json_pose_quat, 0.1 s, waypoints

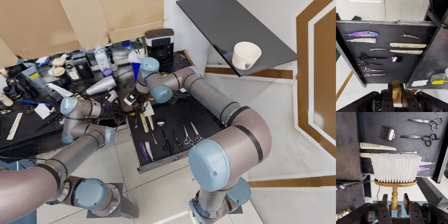R 405 148 213, -13 32 -94, -94 -35 1, 35. L 390 190 193, 25 -70 -67, 94 34 0, 16. Camera -134 -2 1035, 54 -2 -84, -3 -100 1
{"right": {"position": [0.405, 0.148, 0.213], "rotation": [0.097, -0.807, 0.564, 0.146], "gripper": 0.035}, "left": {"position": [0.390, 0.190, 0.193], "rotation": [0.334, 0.524, 0.748, -0.235], "gripper": 0.016}}

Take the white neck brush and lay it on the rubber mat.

{"right": {"position": [0.408, 0.141, 0.235], "rotation": [0.099, -0.806, 0.565, 0.144]}, "left": {"position": [0.389, 0.196, 0.202], "rotation": [0.333, 0.520, 0.751, -0.233], "gripper": 0.000}}
